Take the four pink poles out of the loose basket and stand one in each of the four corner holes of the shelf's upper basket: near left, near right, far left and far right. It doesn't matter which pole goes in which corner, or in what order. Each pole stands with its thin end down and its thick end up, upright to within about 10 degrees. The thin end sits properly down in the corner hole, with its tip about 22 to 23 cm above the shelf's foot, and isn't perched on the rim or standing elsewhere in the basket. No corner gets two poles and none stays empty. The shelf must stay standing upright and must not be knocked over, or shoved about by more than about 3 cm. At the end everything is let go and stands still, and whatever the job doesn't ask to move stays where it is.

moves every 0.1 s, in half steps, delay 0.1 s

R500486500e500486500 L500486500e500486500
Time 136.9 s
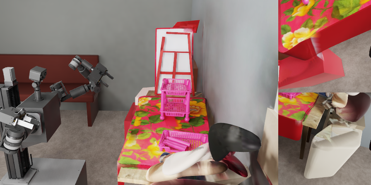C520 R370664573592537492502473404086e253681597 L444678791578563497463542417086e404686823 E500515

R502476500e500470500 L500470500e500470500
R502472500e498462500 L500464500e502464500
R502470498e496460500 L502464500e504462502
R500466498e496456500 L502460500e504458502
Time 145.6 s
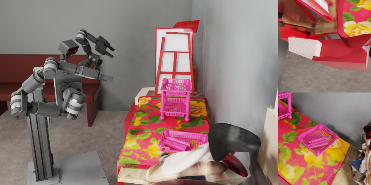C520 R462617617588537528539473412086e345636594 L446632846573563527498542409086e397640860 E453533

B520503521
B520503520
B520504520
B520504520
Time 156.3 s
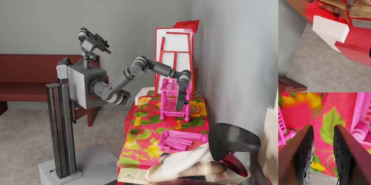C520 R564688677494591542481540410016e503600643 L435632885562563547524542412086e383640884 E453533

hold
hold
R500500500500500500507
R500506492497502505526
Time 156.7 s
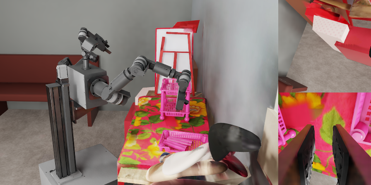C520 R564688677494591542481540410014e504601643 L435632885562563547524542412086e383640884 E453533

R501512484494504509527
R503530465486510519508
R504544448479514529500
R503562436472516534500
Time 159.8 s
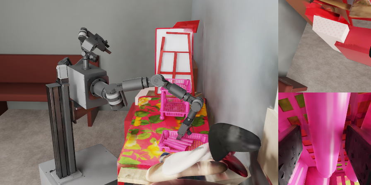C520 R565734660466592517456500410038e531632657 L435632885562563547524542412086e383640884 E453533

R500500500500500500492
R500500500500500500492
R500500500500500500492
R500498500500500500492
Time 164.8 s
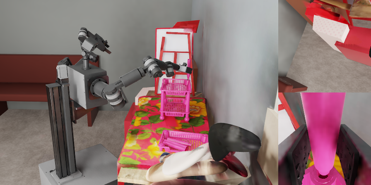C520 R600657796563538568573499432023e516611688 L434632885562563547524542412086e383640884 E453533

R502512502
R502516502
R500510500
hold
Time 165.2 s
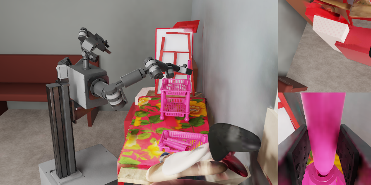C520 R600660796563538568573499432023e518613688 L434632885562563547524542412086e383640884 E453533

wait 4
R498500502
R496502503
R496504501
R498504500
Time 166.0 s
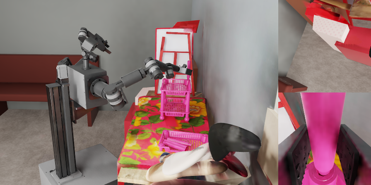C520 R600660797563538568573499432023e518613687 L434632885562563547524542412086e383640884 E453533

hold
hold
hold
R502510502
R502522502
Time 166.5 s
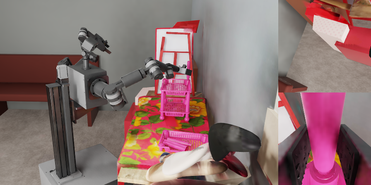C520 R600661797563538568573499432023e518613687 L434632885562563547524542412086e383640884 E453533

R502524500
R500520500
R500510500
R500504500
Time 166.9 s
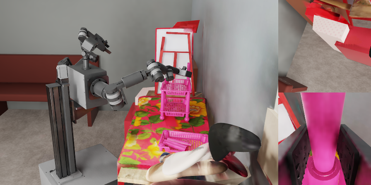C520 R600665797563537568573499432023e521616687 L434632885562563547524542412086e383640884 E453533

hold
hold
R500500500500500500517
R500500500500500500517
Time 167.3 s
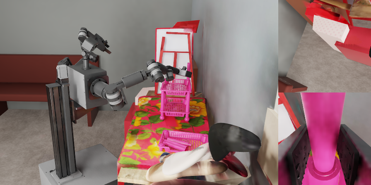C520 R600665797563537568573499432028e521616687 L434632885562563547524542412086e383640884 E453533

R500500500500500500506
hold
hold
hold
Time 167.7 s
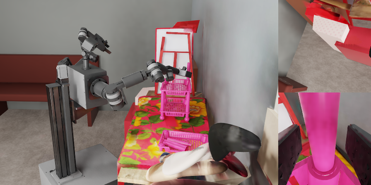C520 R600665797563538568573499432040e521616686 L434632885562563547524542412086e383640884 E453533

R490496490
R481492479
R462480455
R444476434500500502500
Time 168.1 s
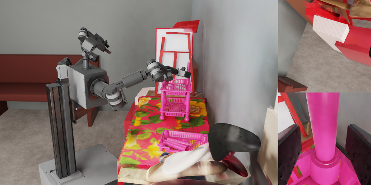C520 R596665794562538568574500432040e520613682 L434632885562563547524542412086e383640884 E453533

R446472405503504516500
R450476386506504529500
R462478373506508542500
R469482370506510550500
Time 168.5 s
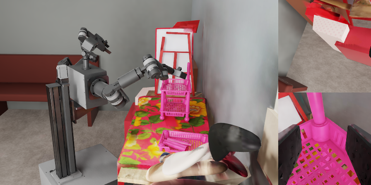C520 R585661773557547568571513431040e512602664 L434632885562563547524542412086e383640884 E453533

R471480371507512552500
R473486371504514550500
R473498371502516549500
R471510371500518549500
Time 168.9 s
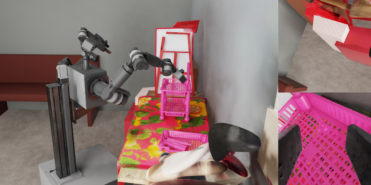C520 R578660745542563565553541426040e494591656 L434632885562563547524542412086e383640884 E453533

R472524373498518547500
R472532375495520546500
R473542377493522546500
R473548379493520544500
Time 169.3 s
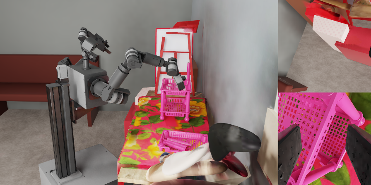C520 R572666719525577559524554419040e490591652 L434632885562563547524542412086e383640884 E453533

R475556381490522543500
R474560383488522541500
R474564385488522539500
R475566387488524539500
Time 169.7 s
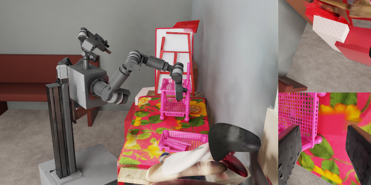C520 R566678694508586550494551414040e495594648 L434632885562563547524542412086e383640884 E453533

R475570389485524538500
R475572389483524536500
R473570389483526534500
R473570389481526535500
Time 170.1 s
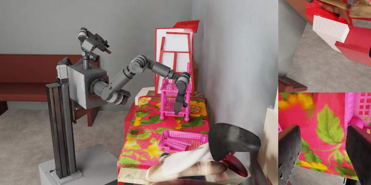C520 R561693670491591540466535413040e504601646 L434632885562563547524542412086e383640884 E453533

R475570391478524533500
R474570393478524531500
R477556411483520524500
R483546426486516519500
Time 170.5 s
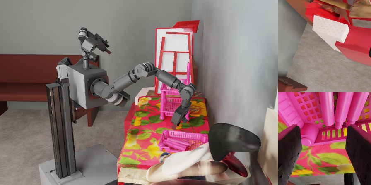C520 R556707647476593529445512418040e514610644 L434632885562563547524542412086e383640884 E453533

R490530451488510513500
R492518471493506507500
R495508487497504505500
R499502496
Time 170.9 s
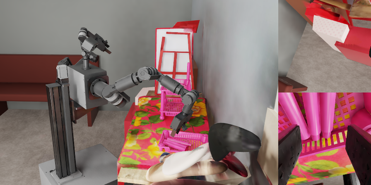C520 R554713638470592525438501421040e518616642 L435632885562563547524542412086e383640884 E453533

hold
hold
hold
R492508502
R485516505
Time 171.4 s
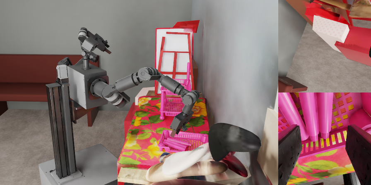C520 R554713638470592524438500422040e518616642 L435632885562563547524542412086e383640884 E453533

R471532510500498498500
R458546515
R464548514
R473546510
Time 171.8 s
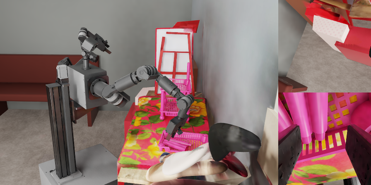C520 R547721640470592524438500422040e517614643 L435632885562563547524542412086e383640884 E453533

R486534503
R496524501
R500512500
hold
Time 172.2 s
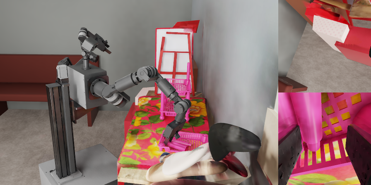C520 R544728640470592524438500421040e517615642 L435632885562563547524542412086e383640884 E453533

hold
hold
R505500497
R511502496
R516504490
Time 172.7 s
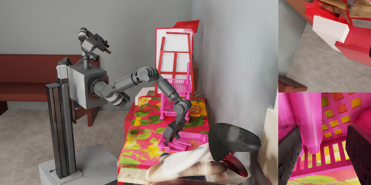C520 R545728640470593524438500421040e518615642 L435632885562563547524542412086e383640884 E453533

R519506484
R519508484
R519508484
R510506490
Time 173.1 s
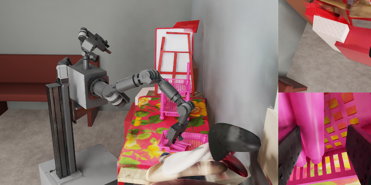C520 R550729637470593524438500421040e520619641 L435632885562563547524542412086e383640884 E453533

hold
hold
hold
R504506497
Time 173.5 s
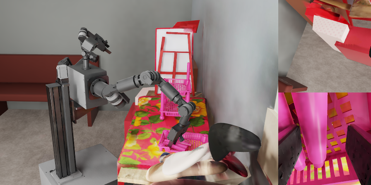C520 R550730636470593523438500421040e521621641 L435632885562563547524542412086e383640884 E453533

R507512496
R504516497
R502516498
R502510498500500500495
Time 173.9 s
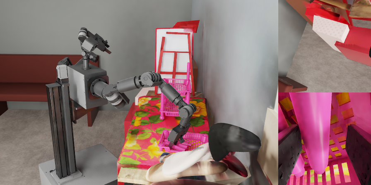C520 R551733636470592524438500421040e522623640 L435632885562563547524542412086e383640884 E453533

R500502500500500500495
R500500500500500500492
R500500500500500500492
R500500500500500500492
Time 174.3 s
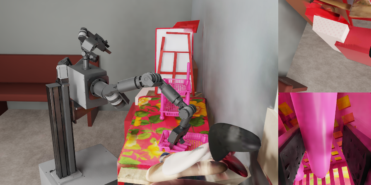C520 R551733636470592524438500421031e523623640 L435632885562563547524542412086e383640884 E453533

R500498500500500500492
R500498500500500500492
R500500500500500500492
R500500500500500500492
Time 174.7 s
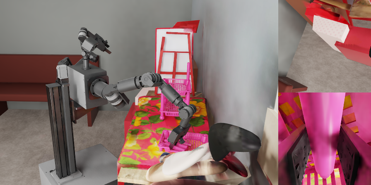C520 R551733636470592524438500421023e523623640 L435632885562563547524542412086e383640884 E453533

R500500500500500500495
R500500500500500500495
R500486500502498498506
R500472500
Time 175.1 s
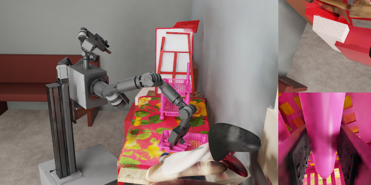C520 R551733636470592524438501421022e522623640 L435632885562563547524542412086e383640884 E453533

R502440502503496495500
R504414507507492493500
R513400534516484480500
R522396557523478471500
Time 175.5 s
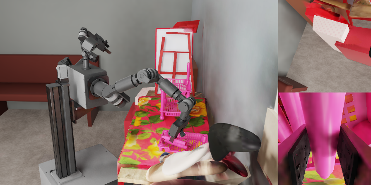C520 R552719638474593527443508418022e516615638 L434632885562563547524542412086e383640884 E453533

R529398574523472463500
R533402583524470458500
R534404585524470456500
R534404587521470455500
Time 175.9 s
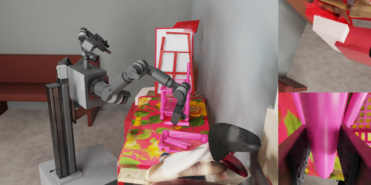C520 R558698653493591540467535413022e501603635 L434632885562563547524542412086e383640884 E453533

R535406589517470452500
R535408589514470450500
R536410593514472448500
R536414597512472449500
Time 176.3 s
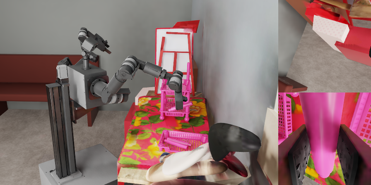C520 R565679672514585551503552414022e488598631 L434632885562563547524542412086e383640884 E453533

R537422601509474445500
R537428601507476443500
R538436603502478442500
R538444606500480443500
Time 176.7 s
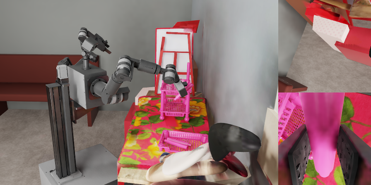C520 R573663693536571560540546421022e481597627 L434632885562563547524542412086e383640884 E453533

R539450610498482443500
R539456610496484442500
R540464604495488446500
R539472598493490448500
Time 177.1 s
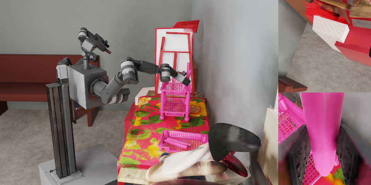C520 R582652716556552565566521427022e486599625 L435632885562563547524542412086e383640884 E453533

R537502578494494462500
R535526558497498476500
R525530534498498488500
R515524515
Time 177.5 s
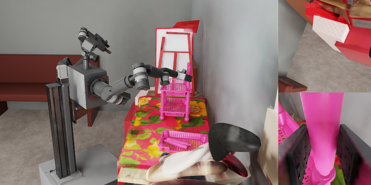C520 R589653732564539566571501430022e501606626 L434632885562563547524542412086e383640884 E453533

R507512507
R502504502
hold
hold
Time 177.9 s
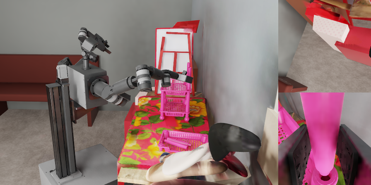C520 R590656733564539566572500430022e505608626 L434632885562563547524542412086e383640884 E453533

hold
R499504496
R496508493
R497508496
R500508500
R502514502
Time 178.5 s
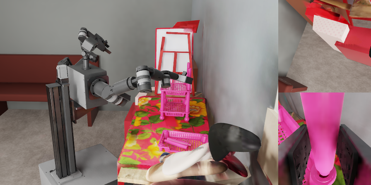C520 R590657732564539566571500430022e505609625 L434632885562563547524542412086e383640884 E453533

R502516502
R500510502
hold
hold
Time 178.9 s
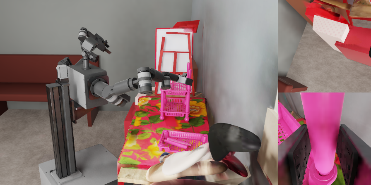C520 R590659733564539566572500430022e507611625 L434632885562563547524542412086e383640884 E453533

hold
R498510500
R498520500
R498522500
R500520500
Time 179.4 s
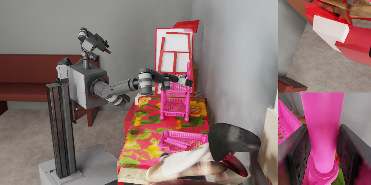C520 R590662733564539566572500430022e508613625 L434632885562563547524542412086e383640884 E453533

R500512500
R500504498
hold
hold
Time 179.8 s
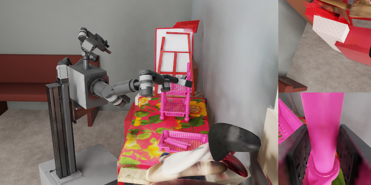C520 R590663733565538566572499430022e510614624 L434632885562563547524542412086e383640884 E453533

R500500500500500498518
R500500500500500498518
R500500500500500500506
hold
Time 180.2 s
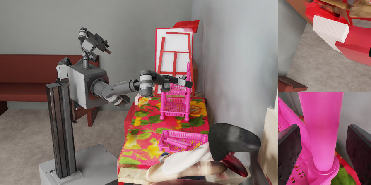C520 R590664733565539566572499430040e509614624 L434632885562563547524542412086e383640884 E453533

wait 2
R490496490
R481494479
R460484455500502502500
R440478435
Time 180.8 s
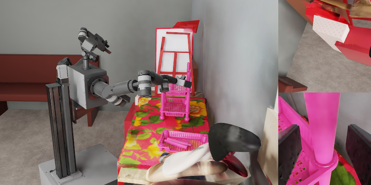C520 R587663729565539566571499430040e505613621 L434632885562563547524542412086e383640884 E453533

R442486416507516523500
R452500404511528543500
R467506411512532549500
R480514420512532551500
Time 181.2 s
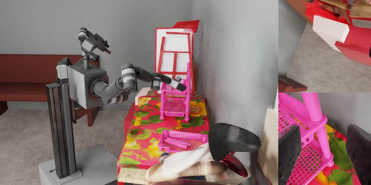C520 R575663712563550560560519422040e484603619 L434632885562563547524542412086e383640884 E453533

R482522422511530553500
R482526422511526553500
R481534418510522555500e501474561
R478540417506520560500
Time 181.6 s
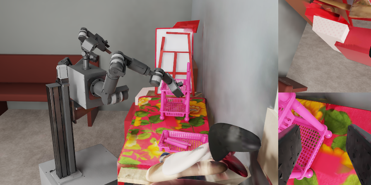C520 R571668695550568553529545416040e473592634 L435632885562563547524542412086e384640884 E453533

R476550415502518561500
R476558413501516561500
R475570411494518560500
R473578412490518559500
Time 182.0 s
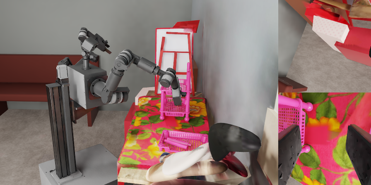C520 R566679677523584550494552415040e485592642 L435632885562563547524542412086e384640884 E453533

R473584410484520559500
R475590409479522557500
R476590413476526552500
R474588416473528549500
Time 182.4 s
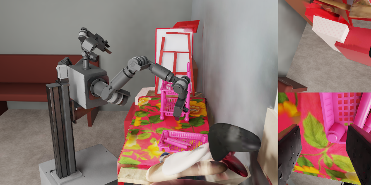C520 R561697658492592538461532414040e506602647 L435632885562563547524542412086e384640884 E453533

R477572431476524540500
R482560443478520531500
R490538463486512519500
R493524477490508510500
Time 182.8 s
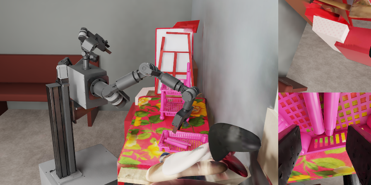C520 R557711645472593525442505418040e520615650 L435632885562563547524542412086e384640884 E453533

R496510491495504505500
hold
Re496498491
Re496496491
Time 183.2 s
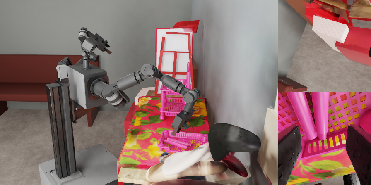C520 R556713642469592523440500420040e522618651 L435632885562563547524542412086e384640884 E453533

hold
hold
hold
hold
R493512504
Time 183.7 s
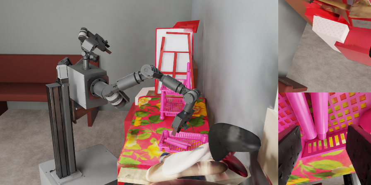C520 R556713642469592523440500420040e521617650 L435632885562563547524542412086e384640884 E453533

R485526507502498498500
R474548512502496498500
R467562517502494500500
R482558510
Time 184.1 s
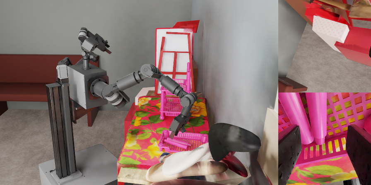C520 R552721644470593523441501419040e521617650 L435632885562563547524542412086e384640884 E453533

R496548501
R508536490
R518526486
R514524491
